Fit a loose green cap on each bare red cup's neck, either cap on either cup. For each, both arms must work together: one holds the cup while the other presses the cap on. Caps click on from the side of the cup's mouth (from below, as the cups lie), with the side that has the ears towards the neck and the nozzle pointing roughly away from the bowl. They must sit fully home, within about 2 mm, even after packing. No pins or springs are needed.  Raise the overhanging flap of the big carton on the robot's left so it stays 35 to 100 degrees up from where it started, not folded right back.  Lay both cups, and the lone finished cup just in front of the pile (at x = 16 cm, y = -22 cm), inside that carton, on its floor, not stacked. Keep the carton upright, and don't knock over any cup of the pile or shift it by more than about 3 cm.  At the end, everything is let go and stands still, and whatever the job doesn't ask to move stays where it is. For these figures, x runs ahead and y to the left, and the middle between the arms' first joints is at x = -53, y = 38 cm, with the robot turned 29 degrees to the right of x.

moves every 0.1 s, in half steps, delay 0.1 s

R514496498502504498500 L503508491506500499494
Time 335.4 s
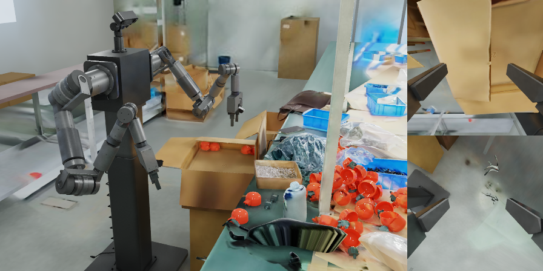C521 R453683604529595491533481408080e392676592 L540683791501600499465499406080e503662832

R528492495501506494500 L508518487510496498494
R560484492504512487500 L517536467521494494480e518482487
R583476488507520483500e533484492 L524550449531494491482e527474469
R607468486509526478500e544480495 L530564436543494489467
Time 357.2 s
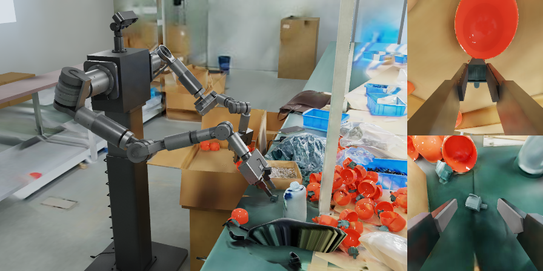C521 R566691607560577477463501407057e443653625 L542723757487598512434500425021e511652816

R502508500 L500498500500500500524
R504518499 L500496500500500500524
R508528497 L500484500500500498511
R511534494 L500472500
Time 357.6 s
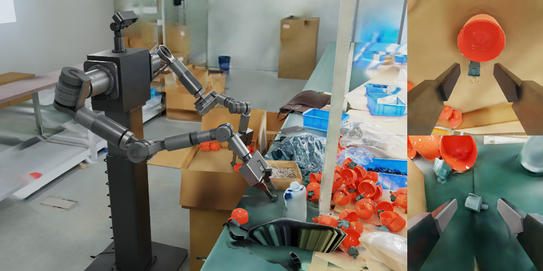C521 R567694607560577477463501407057e443653625 L542723757487598512434500425044e511652816

R510526496 L500440500
R508516499 L502412500e511480494
R506508499500500500471e505498515 L506400497e512476490
R502504500500500500471e503500516 L503400493
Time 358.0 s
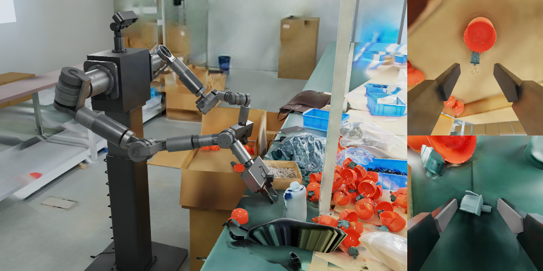C521 R569699605560577476463500407042e444652626 L542707758487598512434501425044e513649815

R501502506502500500487 L503426495
R500502502500500500487 L504454497
R500500500500500500487 L502480498
L502492498
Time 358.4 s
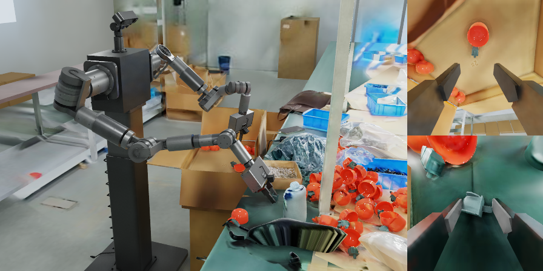C521 R569699606560577477463501407042e444652627 L542696757488599512434500425044e515645814

hold
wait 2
R498486502502500500490 L496494490494500501500
R496472503506500499490 L490490479490502500500
R489450510516500497490 L478480453477506496500
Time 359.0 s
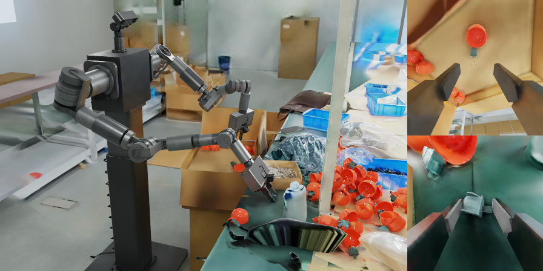C521 R568697607560577478463502407042e443652627 L541695755488599509433498426044e515646814

R480434515524502496490 L468470432466510493500
R457438532541504491490 L459460412456512491500
R435452549559504488490 L452452398450514490500
R418472556571504488490 L446450396447516489500
